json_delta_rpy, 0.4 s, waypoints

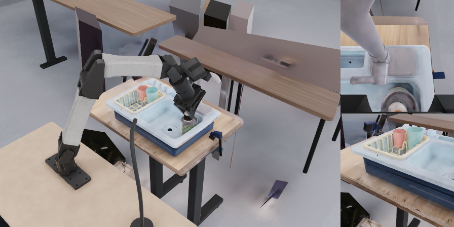R 414 -213 107, 53 0 -85, 0 -100 1, 28. Camera -373 -860 881, 58 55 -60, 69 -73 0

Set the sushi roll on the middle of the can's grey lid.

{"arm": {"position": {"x": 0.7, "y": -3.0, "z": 0.4}, "rotation": {"roll": 0.4, "pitch": -0.8, "yaw": 0.4}, "grip": 0.11}}
